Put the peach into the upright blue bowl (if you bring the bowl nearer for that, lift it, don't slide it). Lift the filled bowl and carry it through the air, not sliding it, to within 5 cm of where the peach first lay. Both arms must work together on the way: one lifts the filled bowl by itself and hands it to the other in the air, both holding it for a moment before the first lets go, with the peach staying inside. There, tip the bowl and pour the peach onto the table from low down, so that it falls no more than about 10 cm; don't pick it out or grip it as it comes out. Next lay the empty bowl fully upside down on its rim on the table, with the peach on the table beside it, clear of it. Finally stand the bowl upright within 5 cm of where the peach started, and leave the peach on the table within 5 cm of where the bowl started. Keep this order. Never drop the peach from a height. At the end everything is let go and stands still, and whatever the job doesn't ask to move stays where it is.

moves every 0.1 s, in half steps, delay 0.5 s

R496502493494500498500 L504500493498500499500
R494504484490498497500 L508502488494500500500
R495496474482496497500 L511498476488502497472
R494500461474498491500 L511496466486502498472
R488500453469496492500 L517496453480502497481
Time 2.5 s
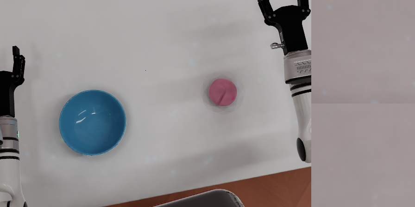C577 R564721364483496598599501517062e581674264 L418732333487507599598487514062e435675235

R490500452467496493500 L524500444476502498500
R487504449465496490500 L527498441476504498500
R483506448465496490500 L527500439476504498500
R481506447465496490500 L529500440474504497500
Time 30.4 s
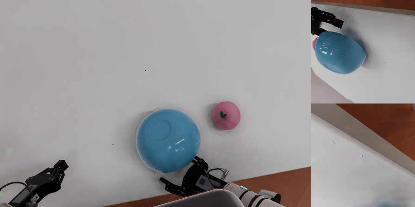C577 R510764275429555543447498415061e579674267 L453740275552553568425566506000e415653250

R520502489
R516500494
R516498494
R516498494
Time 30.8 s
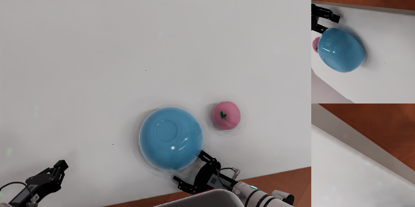C577 R516766275433560544446500416061e583673267 L453740275552553568425566506000e415653250

R514500494e522500489
R513500491e522500489
R515502492
R509502496
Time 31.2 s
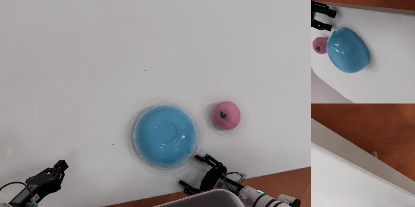C577 R519766273433560544446500416061e585673266 L453740275552553568425566506000e415653250

R504500501
hold
hold
R505486504497506497500
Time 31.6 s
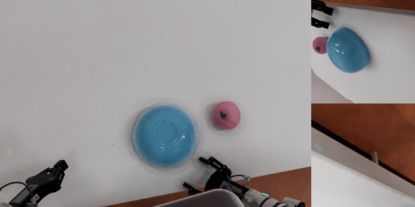C577 R522766271433560544445500416061e588673264 L453740275552553568425566506000e415653250

R509474507493508496500
R514448516483516493500
R524430527478522488500
R533428538477524487500
R543440547477524485500
R550456553477524485500
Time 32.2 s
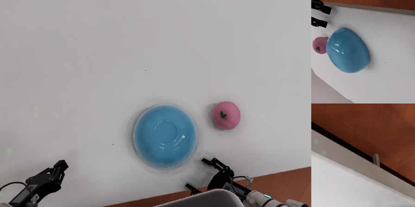C577 R522764271435562544443498418061e590670267 L453740275552553568425566506000e415653250

R549466555479522486500
R537480539486514490500
R533478538486514492500
R537478537480518490500e486416542
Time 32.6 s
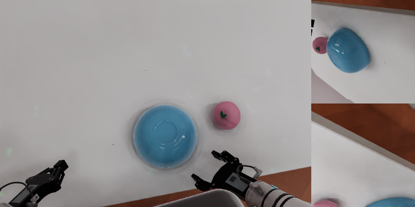C577 R527752275446573542432491428061e593660277 L453740275552553568425566506000e415653250

R534478542486514490500e482422536
R526480534489510493500
R522484527489510495500
R520486526491510493500
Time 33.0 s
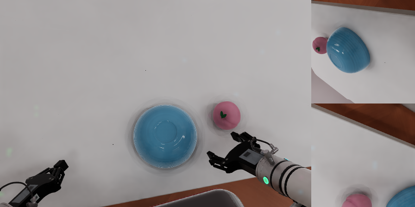C577 R536746284459584537420487441061e594644288 L453740275552553568425566506000e415653250

R515488521493508494500
R510490515495506496500
R508492510
R508492510496504499500
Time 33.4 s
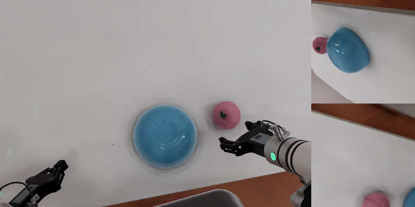C577 R542743290467589532415487449061e593632293 L453740275552553568425566506000e415653250

R508494508494504498500
R509492513495504496500
R509492513497504497500
R504496509
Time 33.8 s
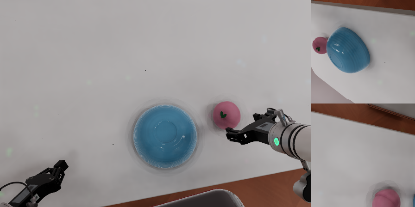C577 R545740294472591530412487455061e591623295 L453740275552553568425566506000e415653250

hold
hold
hold
hold
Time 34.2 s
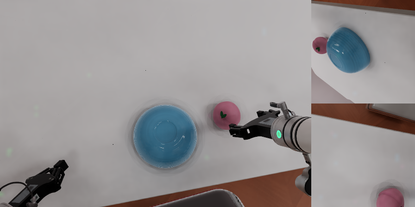C577 R547739296474593527410487458061e591619296 L453740275552553568425566506000e415653250

R497512503
R494524507
R487546509
R480562511
R481554507
R485546502
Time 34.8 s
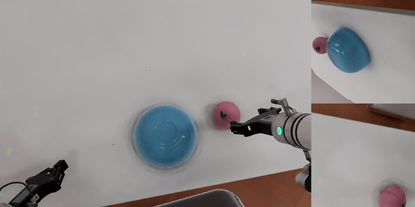C577 R547739297474593528410488458061e590619296 L453740275552553568425566506000e415653250

R487540503
R489536503
R489528503
R491524502e483516502
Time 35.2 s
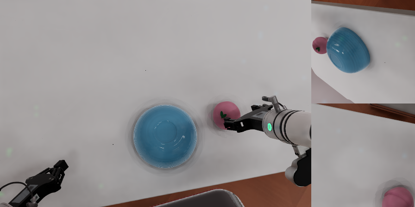C577 R545748300475593528410488458061e587626296 L453740275552553568425566506000e415653250

R494518500e485512500
R494514500
R493514502
R496516501
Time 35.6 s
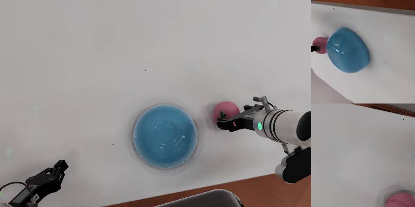C577 R543756302475593528410488458061e585632296 L453740275552553568425566506000e415653250

R494516498
R496512499
R497506497498500501460
R499502498498500501460
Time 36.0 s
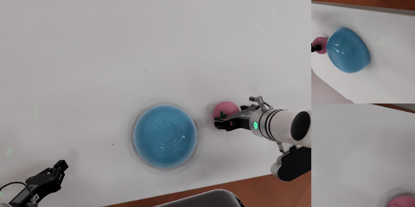C577 R542760303475593528410488458061e582635296 L453740275552553568425566506000e415653250

R500500500500500500460
R502500501500500500460
R500500500500500500460
R501500498500500500460
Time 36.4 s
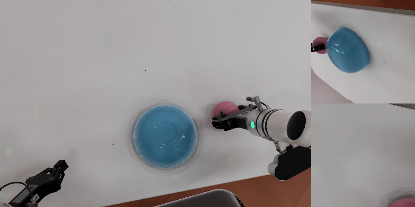C577 R541762303474593528410488458055e581637295 L453740275552553568425566506000e415653250

hold
hold
hold
hold
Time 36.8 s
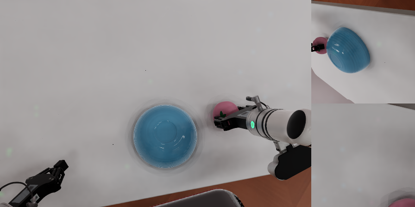C577 R541762303474593527410487458048e582637295 L453740275552553568425566506000e415653250

R498486499
R496474499
R481446503501500502490
R465426505
R445416506500500506490
R432414506500500508490
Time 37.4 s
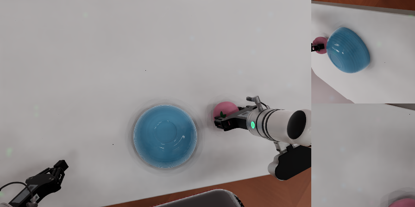C577 R541761303474593527410487458048e581636296 L453740275552553568425566506000e415653250

R429436503500500508490e442444507
R429460503502500507490e437464501
R435474497500496506490
R431484494498498508490
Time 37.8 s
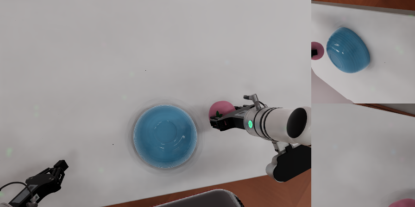C577 R534749302472592526410485459048e577626298 L453740275552553568425566506000e415653250

R429494495500500508490
R423498493500500508490
R455500496e460500495
R453500497499498504490e458498493
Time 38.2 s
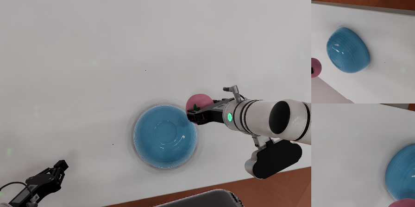C577 R520739302467591526411479459048e568618299 L453740275552553568425566506000e415653250

R437500497500498506490
R421498493500500508490
R455502492
R452500493499498504490
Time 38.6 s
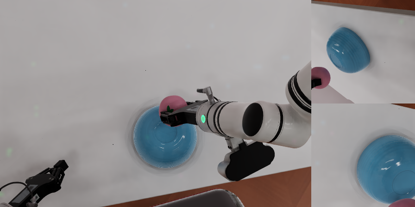C577 R509738301463589526412475460048e561618298 L453740275552553568425566506000e415653250

R437500495498500506490
R421498493497500510490
R455502492
R456510494499498504490e465510484
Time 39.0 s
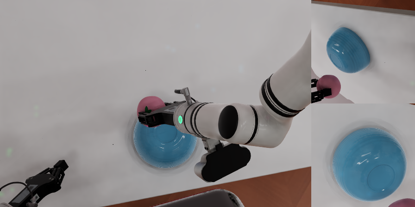C577 R496738300459588525413471460048e552619296 L453740275552553568425566506000e415653250

R441520496500500506490e454520479
R434520492500498506490
R447536488499496504490
R450550493499498504490
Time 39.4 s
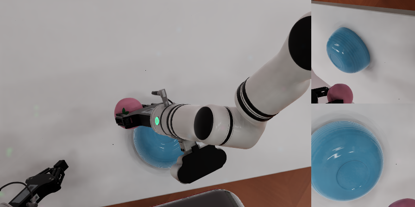C577 R486738300456586525414467461048e547621294 L453740275552553568425566506000e415653250

R459554489499500504490
R473552486
R482546489498498501490
R488540492
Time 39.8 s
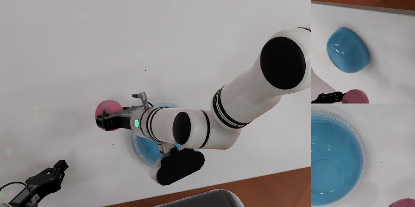C577 R475741299452584525415464461048e540625291 L453740275552553568425566506000e415653250

R491532493
R493526494
R493518496
R497516497
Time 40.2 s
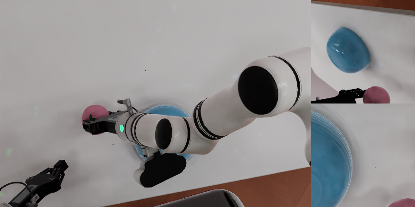C577 R467752299450583524416461461048e536636286 L453740275552553568425566506000e415653250

R499514498
R501516498
R499516498
R499514498
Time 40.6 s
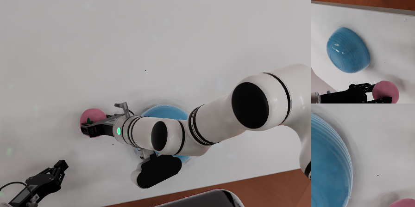C577 R466757298450583524417461461048e535642283 L453740275552553568425566506000e415653250

R499508496e509514498
R501504498e508508502
hold
R501500504
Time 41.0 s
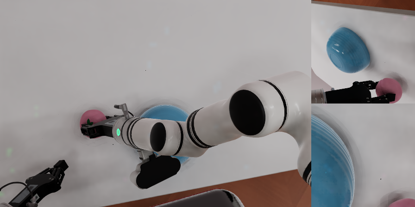C577 R466760299450583524417461461048e535644282 L453740275552553568425566506000e415653250

hold
R499498502499500502515
R499498502499500502515
R501500502500502500513
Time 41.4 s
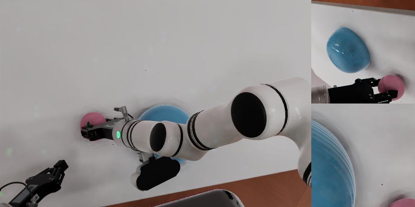C577 R466761297450583523417461460048e536646281 L453740275552553568425566506000e415653250

hold
hold
hold
hold
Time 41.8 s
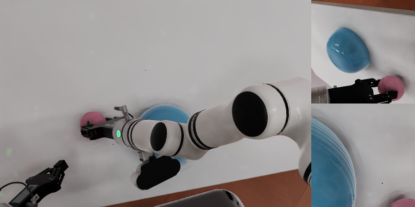C577 R466761298449583523417461461059e536646282 L453740275552553568425566506000e415653250

R505478497
R512458493
R526442503503500503500
R539438511
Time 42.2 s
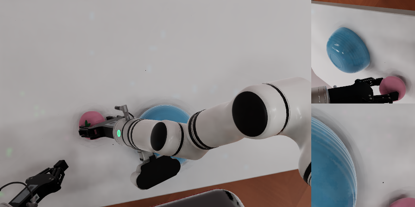C577 R466761298450583524417461461061e536645282 L453740275552553568425566506000e415653250

R541448511503502503500
R548458513502504507500
R561464511502504509500
R567470512502506507500
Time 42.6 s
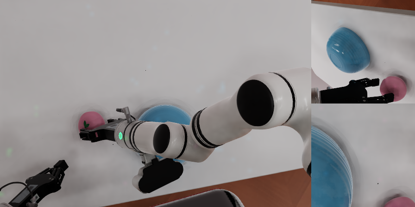C577 R467756296449583523417460461061e538642285 L453740275552553568425566506000e415653250

R570482511504506509460e579508515 L504502501
R573494507505506512460 L506504500
R578500505506504510460 L506506500
R576502502503506511470 L519516499
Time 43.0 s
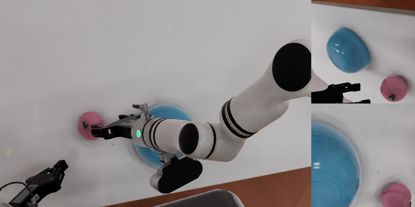C577 R476746296446581524418458461061e549637292 L453740275552553568425566506000e415653250

R580506503503506511482 L530526498
R582508504503508511496 L538530496
R551508502501506504500e555512482 L524520496
R552508498501504504500e551508481 L526522497
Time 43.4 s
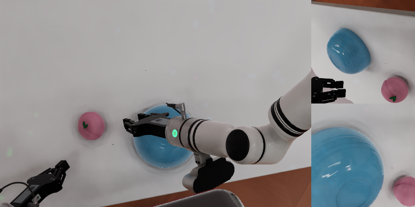C577 R489743297441576528421453461024e567639295 L454740275552553567425566506000e416654250

R558500499503502511500 L534532499
R583510500504504509500 L547536496
R556510501 L530522496
R552514500503504505500 L525522507
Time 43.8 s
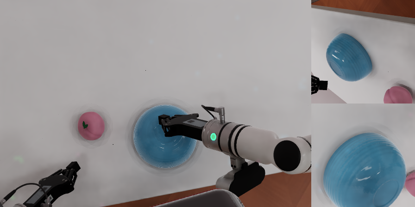C577 R505744297437571532423448464000e588645290 L460745275552553567425566506000e419658249

R558518499503504511500 L530530521
R573528497504504507500 L535530522
R554540494504502507500 L532528525
R534548497504502507500e488542476 L526526528
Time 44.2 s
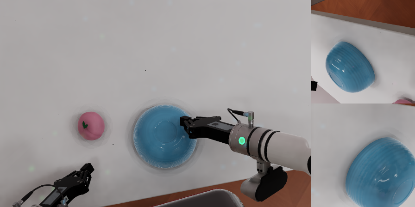C577 R516744297433565535426443464000e601648283 L467750274552553567425566506000e423662247

R521546493504500507500 L522520527
R510534494504500507500 L519516522
R508526494 L514510518
R506522493501500504500 L511508513
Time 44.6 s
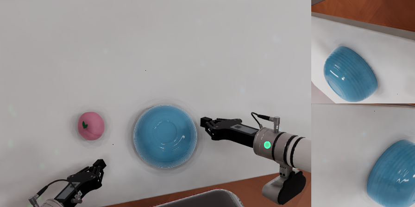C577 R525748298430560538429438466000e607651276 L472756278552553567425566506000e427665247

R507520498 L507506512
R505518497501500502500 L506506510
R505514497 L506504510
R505514497501502502500 L504504507
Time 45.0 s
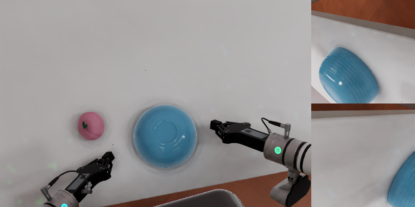C577 R530756297427556540432436465000e604659272 L476760283552553567425566506000e430667248

R505514497 L504504507e494502492
R504514495501500502500 L504504507e494502492
R503510497 L499504504
R501504498
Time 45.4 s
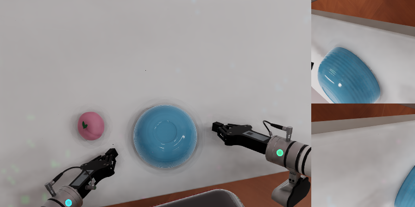C577 R532760297426554541433435465000e602663269 L477761284552553567425566506000e431667248

hold
hold
hold
R493506502 L507504506
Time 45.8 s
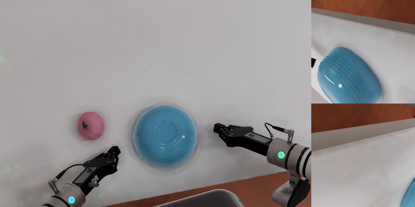C577 R533762297426552542433434465000e601665267 L478762286552553567425566506000e431668247

R484510506 L513508512
R473514509 L521514520
R470514510 L523514523
R471512509 L521512520
R479510507 L517508515
R482506503 L516504511
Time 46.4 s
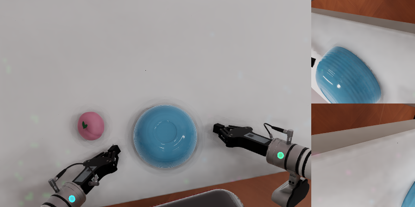C577 R532763297426552542434434465000e599667266 L479763287552553567425566506000e432668247

R483504502 L515502506e498504493
R484502500 L515500506e496504493
R484502500 L509502505
R484502498 L511502505
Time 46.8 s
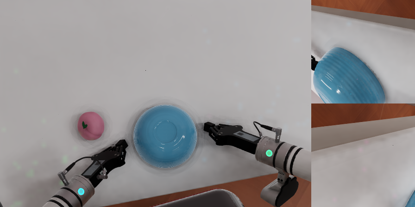C577 R527765299426552542434434465000e596669266 L483765290552553567425566506000e435669247

R484500498 L515500504
R490500499 L510500503
R489498495 L511498499
R489498495 L511500497
